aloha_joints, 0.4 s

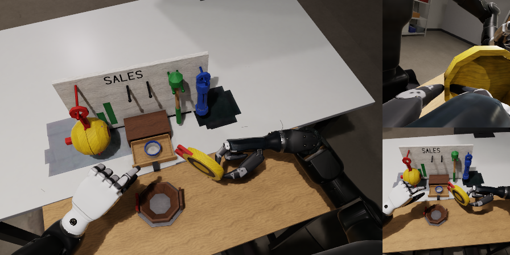R joints -38 -29 18 12 21 -7 58, 385 -64 168, -63 77 -12, 73 63 27, 6, tips -30 93 168, -32 127 174, -32 98 117, -52 101 114, -69 103 109. L joints -57 58 -92 -4 30 8 71, 422 124 216, 53 -82 -23, -4 -29 96, 34, tips -7 85 174, -7 138 185, 6 98 122, 25 101 123, 44 103 122. Camera 141 72 862, 48 -13 -87, -25 -97 0
[-0.999, 1.016, -1.607, -0.075, 0.519, 0.146, 1.247, 0.35, -0.007, 0.085, 0.174, -0.007, 0.138, 0.185, 0.006, 0.098, 0.122, 0.025, 0.101, 0.123, 0.044, 0.103, 0.122, -0.660, -0.505, 0.314, 0.218, 0.360, -0.124, 1.021, 0.06, -0.030, 0.093, 0.168, -0.032, 0.127, 0.174, -0.032, 0.098, 0.117, -0.052, 0.101, 0.114, -0.069, 0.103, 0.109]

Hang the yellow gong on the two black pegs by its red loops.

[-0.861, 0.947, -1.417, 0.000, 0.671, 0.069, 1.244, 0.43, -0.007, 0.085, 0.173, -0.007, 0.139, 0.185, 0.006, 0.098, 0.122, 0.025, 0.101, 0.123, 0.044, 0.103, 0.122, -0.641, -0.471, 0.356, 0.227, 0.471, -0.156, 0.982, 0.00, -0.030, 0.093, 0.168, -0.032, 0.127, 0.174, -0.032, 0.098, 0.117, -0.052, 0.101, 0.114, -0.069, 0.103, 0.109]
